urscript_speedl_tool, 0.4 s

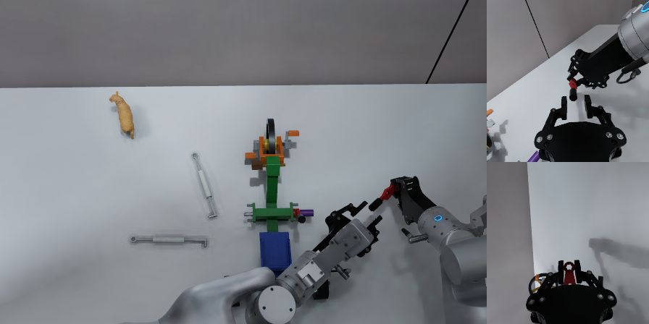R 289 970 420, -18 66 73, 19 75 -64, 17. L 217 938 354, 69 20 69, 67 16 -72, 28. Camera 1052, 0 90 44, 100 0 0

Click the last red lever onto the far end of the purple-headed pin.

speedl(in_tool([0.000, 0.000, 0.000, 0.00, 0.00, 0.00]), a=5) # right
rq_move(255) # right
speedl(in_tool([-0.005, -0.004, 0.039, -0.04, 0.05, -0.01]), a=5) # left
rq_move(153) # left
